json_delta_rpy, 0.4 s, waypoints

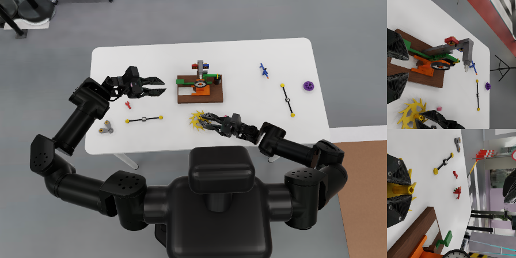R 403 23 55, 41 88 -26, 91 -42 -1, 14. L 503 188 203, 27 -78 -56, -96 -27 -9, 20. Camera -24 57 1250, 30 0 -95, -2 -100 -1

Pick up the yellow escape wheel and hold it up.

{"right": {"position": {"x": 7.3, "y": -21.1, "z": 106.4}, "rotation": {"roll": 4.5, "pitch": 21.9, "yaw": 0.4}, "grip": 0.00}, "left": {"position": {"x": -63.7, "y": -60.0, "z": 22.4}, "rotation": {"roll": 2.6, "pitch": -22.3, "yaw": -15.6}, "grip": 0.22}}
